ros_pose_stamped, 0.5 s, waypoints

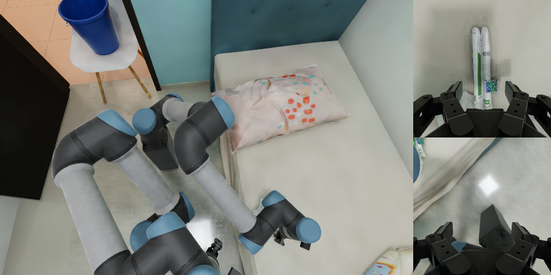R 218 -336 764, 2 1 -100, -66 -75 -2, 85. L 558 -291 503, 0 1 -100, -55 -84 -1, 62. Camera 235 -224 1492, 5 39 -92, 99 -13 0
right_pose: {position: {x: 0.2185, y: -0.3363, z: 0.7644}, orientation: {x: -0.936, y: 0.352, z: -0.007, w: 0.007}}
right_gripper: {position: 0.0849}
left_pose: {position: {x: 0.5580, y: -0.2908, z: 0.5035}, orientation: {x: -0.958, y: 0.285, z: 0.003, w: 0.004}}
left_gripper: {position: 0.0621}

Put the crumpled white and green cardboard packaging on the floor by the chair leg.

right_pose: {position: {x: 0.2186, y: -0.3363, z: 0.7645}, orientation: {x: -0.936, y: 0.352, z: -0.007, w: 0.007}}
left_pose: {position: {x: 0.5729, y: -0.2980, z: 0.4913}, orientation: {x: -0.961, y: 0.277, z: 0.005, w: 0.001}}
left_gripper: {position: 0.0623}
